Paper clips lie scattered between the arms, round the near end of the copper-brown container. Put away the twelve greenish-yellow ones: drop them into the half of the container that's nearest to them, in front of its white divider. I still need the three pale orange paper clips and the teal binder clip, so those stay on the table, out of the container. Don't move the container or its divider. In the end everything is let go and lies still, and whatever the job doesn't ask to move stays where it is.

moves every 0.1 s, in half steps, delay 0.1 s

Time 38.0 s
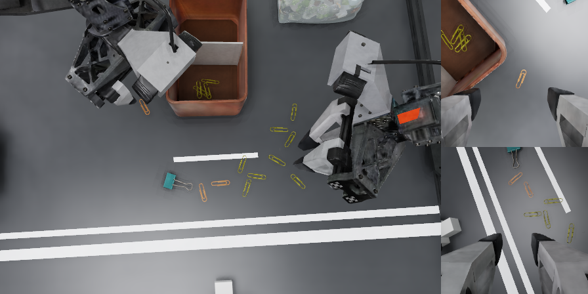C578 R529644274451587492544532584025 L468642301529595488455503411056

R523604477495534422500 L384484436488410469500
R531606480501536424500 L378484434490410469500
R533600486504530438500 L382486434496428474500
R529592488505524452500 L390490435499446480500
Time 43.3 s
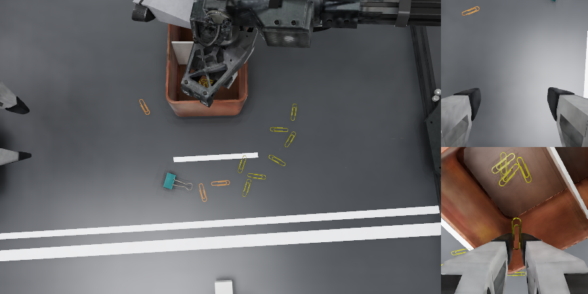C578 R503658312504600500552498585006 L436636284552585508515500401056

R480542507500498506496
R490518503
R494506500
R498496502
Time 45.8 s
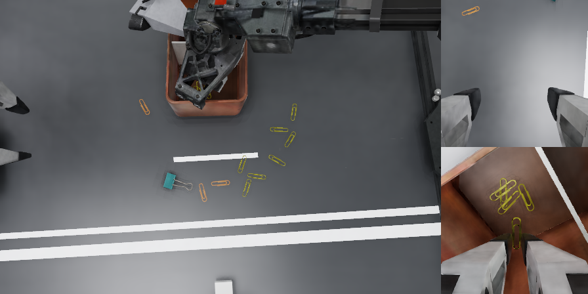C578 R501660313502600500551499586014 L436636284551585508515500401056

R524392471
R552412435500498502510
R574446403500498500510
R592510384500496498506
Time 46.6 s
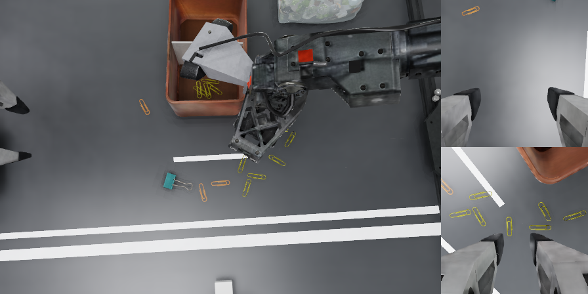C578 R522657288499600500550500587023 L436636284551585508515500401056

R551624455
R536600474500500494500
R527580488501500492500
R520554493501500492500
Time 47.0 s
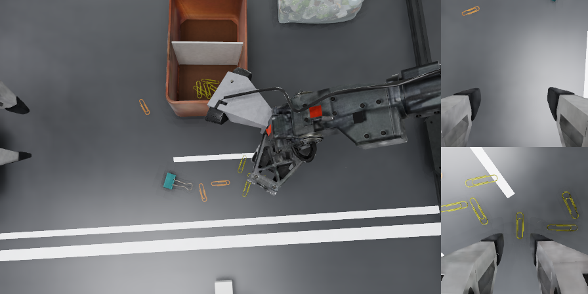C578 R526671282497600500549501587023 L436636284551585508515500401056

R518536495501500492500
R520528495501500492500
R520526495501500492500
R520526495501500490500
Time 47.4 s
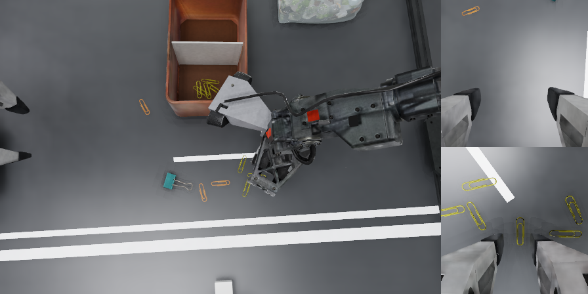C578 R526673282497600500549501587023 L436636284551585508515500401056

R520526495501500490500
R514518497500500494500
R510512499
R506506498
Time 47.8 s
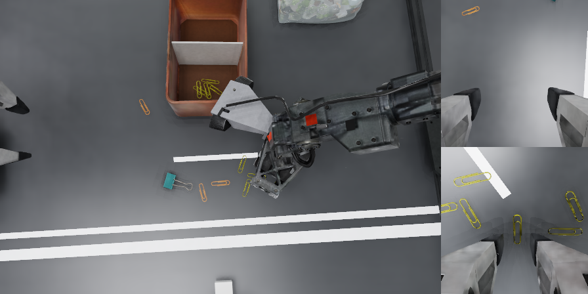C578 R528675282500600500549500587023 L436636284551585508515500401056

R502504500
hold
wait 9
R500510500
R502522500
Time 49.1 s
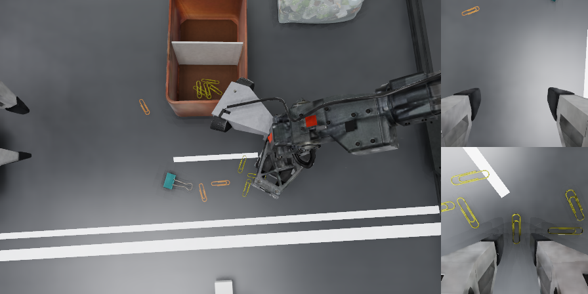C578 R528676282501600500549500587023 L436636284552585508515500401056

R502524500
R500518498
R500512498
R500510500
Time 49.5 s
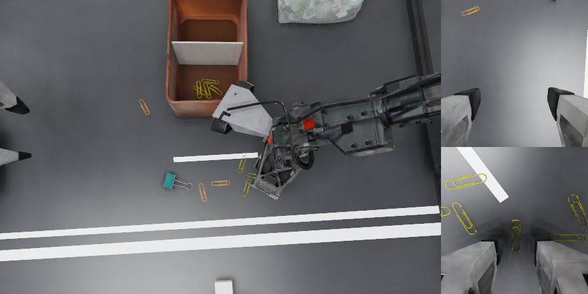C578 R528678282501600500549500587023 L436636284552585508515500401056

R500508498500498498495
R500508500500500498495
R502506498500498498488
R504508500500500498490
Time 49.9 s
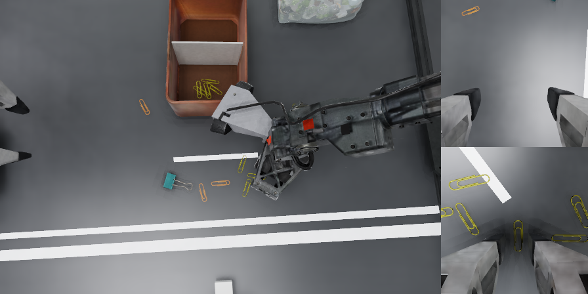C578 R528678281500600500549501587013 L436636284552585508515500401056

R504508504502500498486
R506506506502500498491
R507492514
R505476522
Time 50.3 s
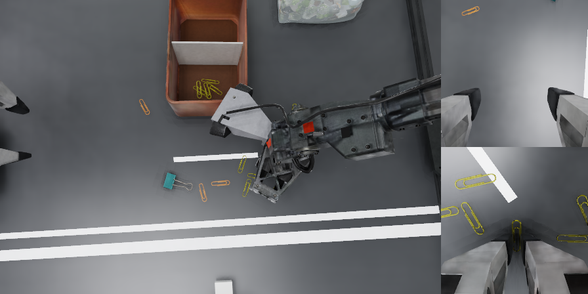C578 R528678281501600500549499587006 L436636284552585508515500401056

R502434536500494498500
R495394548500486502496
R479360553500478506496
R472348554500474506496
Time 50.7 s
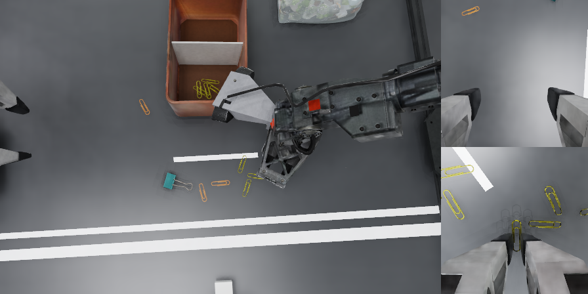C578 R529663289504600500540498592006 L436636284551585508515500401056

R446366567500468506496
R419386577499466508496
R392428587500466506496
R378464588500468504496
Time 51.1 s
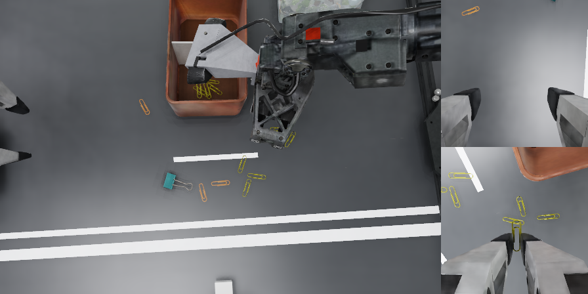C578 R516648302503600500520499598006 L436636284551585508515500401056

R383516579500470504496
R393552567500472506496
R425574543502478506496
R450576527501484508496
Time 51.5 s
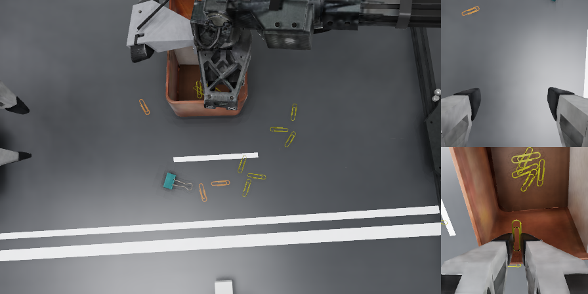C578 R502658312505600500505500600006 L436636284551585508515500401056

R469554514501492508496
R480532507501496508496
R488508503500498506496
R494498502
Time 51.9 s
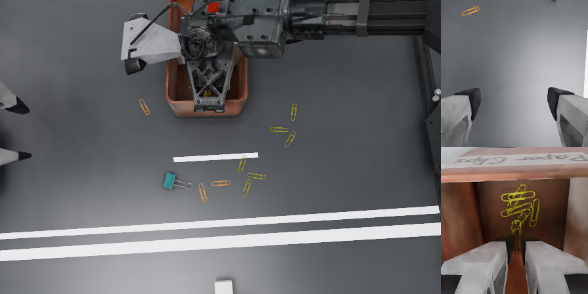C578 R499668313503600501502499600006 L436636284551585508515500401056

R494488502
R494486502
R494486502
R494486504
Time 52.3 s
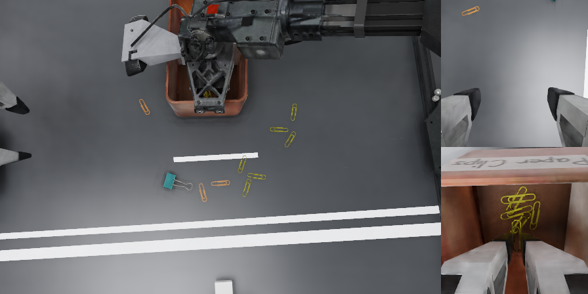C578 R499668313503600500501500600006 L436636284551585508515500401056

R496488502
R496488502
R494488502
R494488500
R496490500
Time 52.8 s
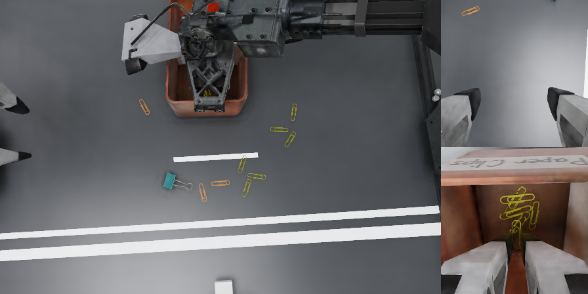C578 R499668314502600500501500600006 L436636284551585508515500401056

R496492500
R498496500
hold
hold
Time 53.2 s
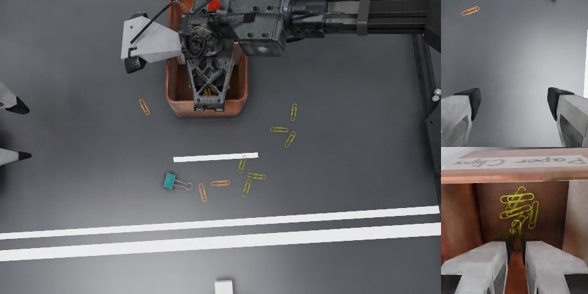C578 R498667314501600500501500600007 L436636284551585508515500401056

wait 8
R502484500500500500514
R502466498500500500508
R519424491500500500505
R531392480
R571400456500502500510
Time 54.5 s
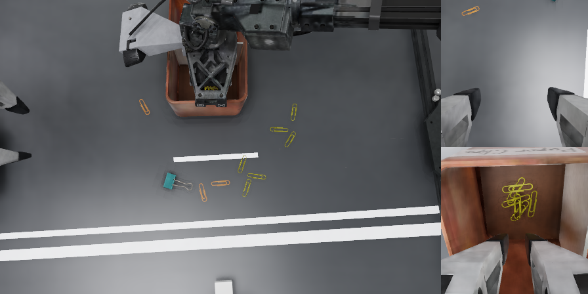C578 R502653313500600500502500600015 L436636284551585508515500401056

R602426436500502498510
R623490422500500496507
R629538420
R604598437
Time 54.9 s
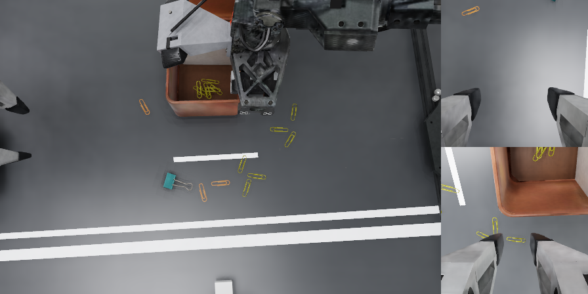C578 R519647303499600501502499600023 L436636284551585508515500401056

R581632455498502494500
R554644473498502494500
R535636484500502494500
R525608490501502492500
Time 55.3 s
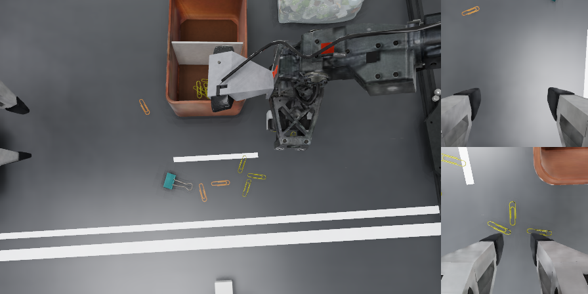C578 R527665297497600501503499600023 L436636284551585508515500401056

R521584491499500490500
R518554495499500490500
R520540495499500490500
R520530495501500490500
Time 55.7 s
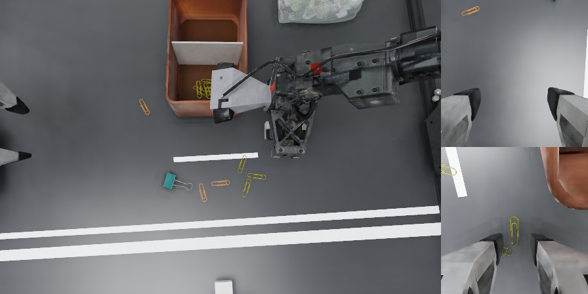C578 R527672297497600501503500600023 L436636284551585508515500401056

R520528497501500490500
R520528495499500490500
R518528495499500490500
R516522495501500492500
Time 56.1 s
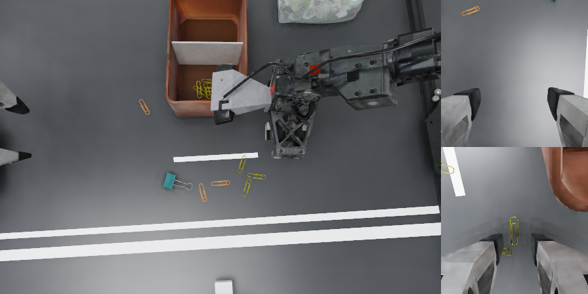C578 R529675297500600500503500600023 L436636284551585508515500401056

R510510497
R504504498
hold
hold
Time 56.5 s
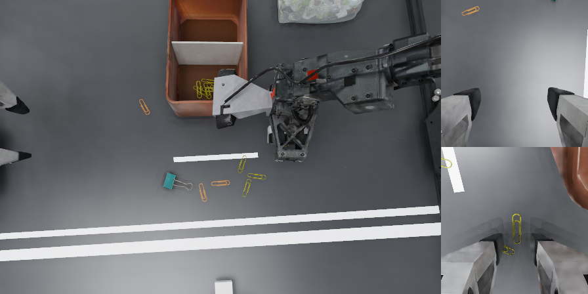C578 R530676296501600501503499600023 L436636284551585508515500401056

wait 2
R500512500
R502524500
R502524500
R502520500
